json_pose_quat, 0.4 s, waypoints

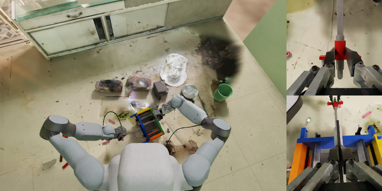R 387 -64 234, -30 65 -70, 91 42 -1, 5. L 279 164 131, 10 -24 -96, -91 -42 2, 19. Camera 46 15 1509, 41 -2 -91, 0 -100 2
{"right": {"position": [0.387, -0.064, 0.234], "rotation": [0.329, -0.498, -0.776, -0.206], "gripper": 0.005}, "left": {"position": [0.279, 0.164, 0.131], "rotation": [0.077, 0.837, -0.531, 0.107], "gripper": 0.019}}

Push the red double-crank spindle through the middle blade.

{"right": {"position": [0.388, -0.064, 0.225], "rotation": [0.326, -0.500, -0.776, -0.205], "gripper": 0.000}, "left": {"position": [0.283, 0.161, 0.122], "rotation": [0.075, 0.837, -0.531, 0.108], "gripper": 0.005}}
